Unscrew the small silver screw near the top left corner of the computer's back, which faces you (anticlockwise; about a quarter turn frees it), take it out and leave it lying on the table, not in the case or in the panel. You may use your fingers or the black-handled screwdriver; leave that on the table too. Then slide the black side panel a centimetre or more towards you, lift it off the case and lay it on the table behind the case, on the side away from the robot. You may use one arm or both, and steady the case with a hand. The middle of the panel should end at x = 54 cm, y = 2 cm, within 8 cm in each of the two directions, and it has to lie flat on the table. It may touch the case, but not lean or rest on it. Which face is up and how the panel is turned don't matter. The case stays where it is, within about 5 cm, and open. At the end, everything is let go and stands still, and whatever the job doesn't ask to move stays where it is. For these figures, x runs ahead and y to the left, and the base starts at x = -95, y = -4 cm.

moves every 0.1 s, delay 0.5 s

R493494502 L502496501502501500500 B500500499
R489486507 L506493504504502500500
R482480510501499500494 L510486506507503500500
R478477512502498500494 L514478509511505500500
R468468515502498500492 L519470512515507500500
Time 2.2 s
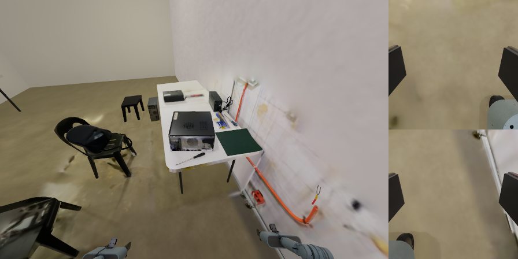C539 R606741307501591541600500498088e608646190 L399741291500590544600500500088e394641173 E500538

R458461518502498500493 L523464513518508500500
R453456521502498501491 L525460514520509500500
R452454521502497501492 L526457515522509500500
R451454522503497500490 L526457515522509501500
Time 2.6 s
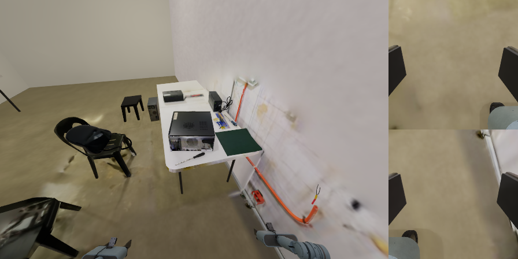C539 R598735308500591541600499500083e604646191 L402734295502584555600500496088e395639169 E500538

R450455520502498500492 L526458514521508501500
R450454521502497501490 L529458512520506502500
R450454522503497501492 L531459510518504503500
R450454521503498500491 L534460507516502504500
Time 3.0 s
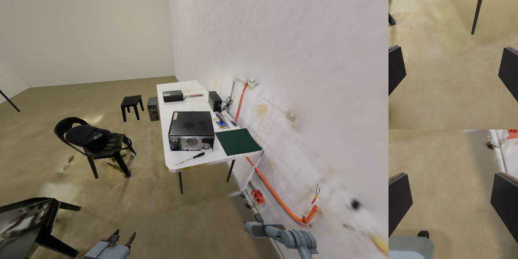C539 R577717315498591542600500505071e593648196 L412715302511562578598504483088e399635160 E500538

R450454521502497500492 L535461503515500505500
R450454521502497501490 L538464499513496506500
R450454521502498501492e480492541 L540466496511493507500
R450454521502497501491e485490545 L541468491509491507500
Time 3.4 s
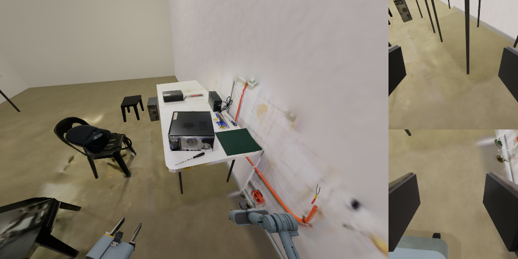C539 R555699322496590544600500510057e580647206 L424695308518535592596514476088e411631155 E500538

R451452522503496500492 L543470487507489506500
R451454521503497500491 L547470484506487508500
R450455520502498501492e480479545 L551470482505485509500
R456459518501498501492e486479545 L547474483503486508500e500504503
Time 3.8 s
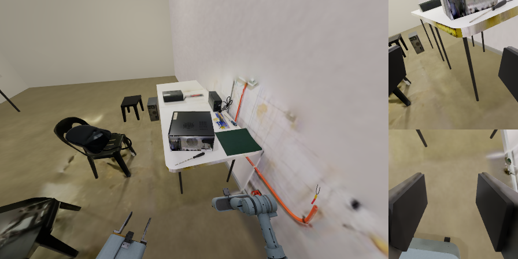C539 R532680330493589545599501514043e566644220 L440680308511516598594531484088e431626153 E500538

R463462519502498500494 L542479485502489506500
R472472513502499500495 L531483491503494504500
R481480509 L523487495503496503500e498511513
R486485508501499500500e499490519 L516491498502497502500e494512512
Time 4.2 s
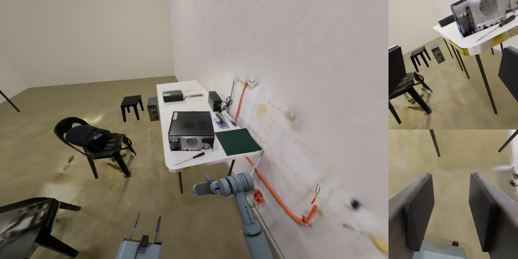C539 R509661337490588546598501519030e557637236 L454667303492505600590543505088e438622151 E500538

R487486508e502491520 L512493500
R495491507 L506496500
R500497503 L503498501e497504504
R502499502 L503499501e497504504
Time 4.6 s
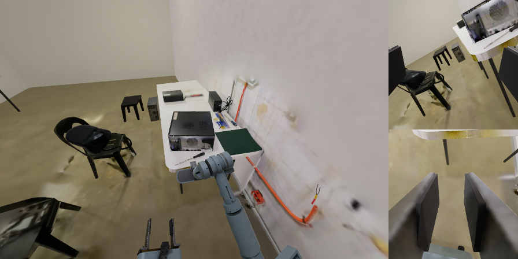C539 R497649342490587547598500522022e550630249 L466660297478501598585550518088e439624153 E500538

R502499502 L503498501
R501500501 L503498501
R501500501 L503499501
hold
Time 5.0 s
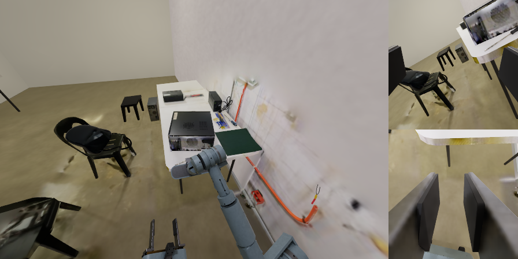C539 R493646344489587548597499523021e550627253 L469659297477501597585550519088e437626155 E500538

hold
B504502498
B509504497
B513506496
B516507495
B518508495
B518508495
B518508495
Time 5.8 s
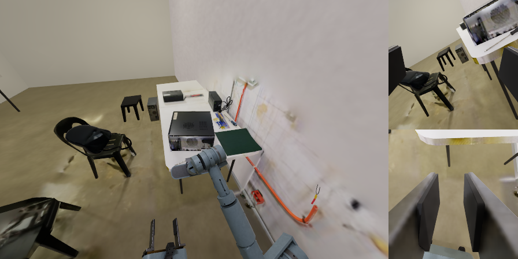C539 R493646344490587548597499523021e550627253 L469659297477500597585550519088e437627156 E500538

B518508495
B518508495
B518507495
B518507495
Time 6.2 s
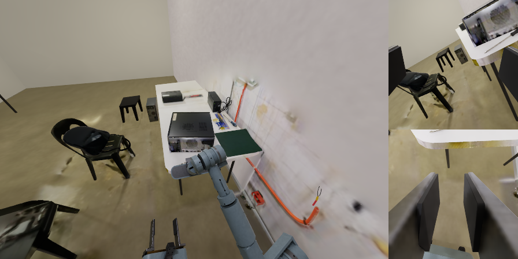C539 R493646344490587548597499523021e550627253 L469659297478500597585550519088e437627156 E500538

B518507495
B517508495
B517508495
B517508495
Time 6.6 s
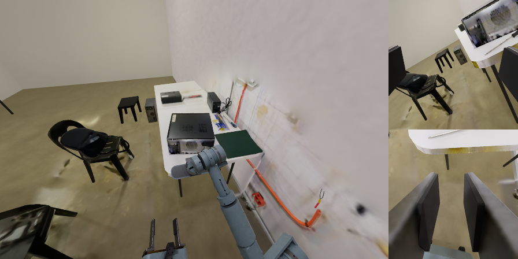C539 R493646344490587548597499523021e550627253 L469659297478500597585550519088e437627156 E500538

B518508495
B518508495
B518508495
B518508495
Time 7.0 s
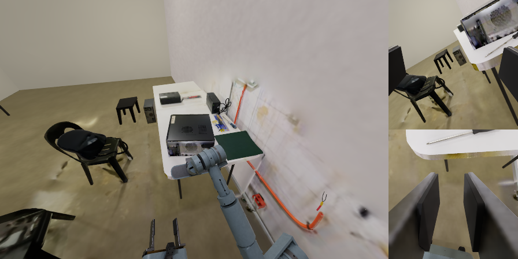C539 R493646344490587548597499523021e550627253 L469659297478500597585550519088e437627156 E500538

B518508495
B518507495
B518507495
B518507495
